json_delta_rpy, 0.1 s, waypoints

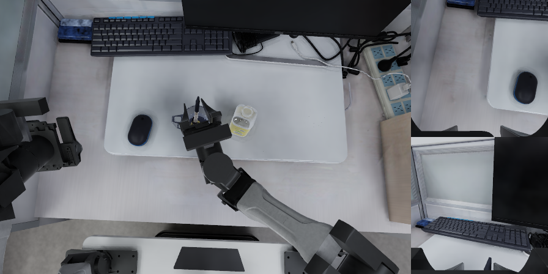R 406 45 184, 95 30 2, 30 -95 1, 41. L 287 333 217, 55 6 -84, 10 -100 0, 60. Camera 200 17 807, 20 0 -98, 1 -100 0

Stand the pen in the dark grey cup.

{"right": {"position": {"x": -1.6, "y": -1.2, "z": 1.6}, "rotation": {"roll": 0.2, "pitch": -0.1, "yaw": 0.0}}, "left": {"position": {"x": 0.2, "y": -0.9, "z": -0.2}, "rotation": {"roll": 0.2, "pitch": 0.1, "yaw": -0.1}, "grip": 0.82}}
